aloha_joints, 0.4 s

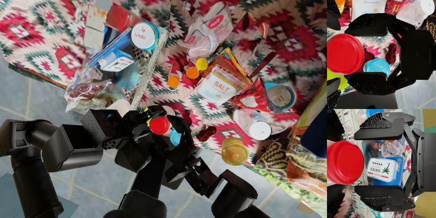R joints 78 -135 -54 -134 -80 5 -16, 317 83 230, 22 81 -54, 97 -26 0, 73. L joints -44 54 -44 -138 8 57 -81, 318 88 246, -13 -51 -85, -97 26 0, 82. Camera 610 91 797, -39 0 -92, 37 -91 -16
[-0.762, 0.941, -0.761, -2.415, 0.132, 0.987, -1.411, 1.00, 1.353, -2.359, -0.937, -2.340, -1.395, 0.096, -0.277, 0.88]

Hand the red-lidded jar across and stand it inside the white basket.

[-0.753, 0.934, -0.774, -2.417, 0.122, 0.988, -1.397, 0.51, 1.354, -2.358, -0.937, -2.342, -1.395, 0.096, -0.277, 0.37]
